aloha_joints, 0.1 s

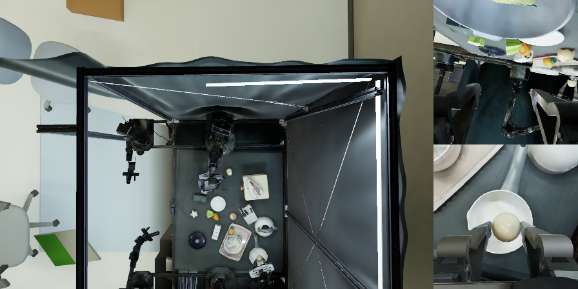R joints -66 -8 39 17 53 82, 249 -294 92, 1 25 -97, 92 38 11, 37. L joints -18 -21 73 -23 -31 4, -62 156 125, -10 -91 -40, 98 -4 -17, 63. Camera 27 402 2008, -2 2 -100, 100 -1 -2
[-0.318, -0.362, 1.277, -0.397, -0.539, 0.073, 1.00, -1.151, -0.136, 0.676, 0.293, 0.925, 1.433, 0.59]

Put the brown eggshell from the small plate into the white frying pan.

[-0.318, -0.362, 1.277, -0.397, -0.539, 0.073, 1.00, -1.158, -0.077, 0.724, 0.315, 0.848, 1.402, 0.47]
